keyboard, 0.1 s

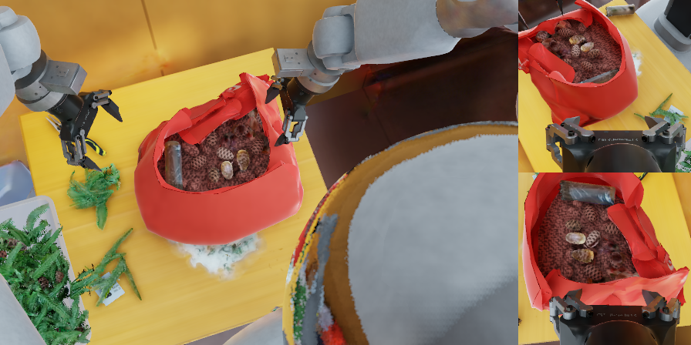R 23 1124 553, -38 92 -5, -19 -3 98, 92. L -264 1037 466, 34 93 -10, -29 0 -96, 100. Camera 1289, 0 93 37, 100 0 0

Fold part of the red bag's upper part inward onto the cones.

R> a1 x1
